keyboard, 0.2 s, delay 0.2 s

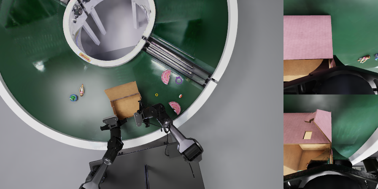R -20 1101 -81, -47 87 -17, 28 -3 -96, 2. L -160 1095 -98, -24 75 62, -95 -4 -31, 5. Camera 1189, 1 100 4, 100 -1 0

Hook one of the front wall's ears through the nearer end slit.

R> f1 z36 L> x5
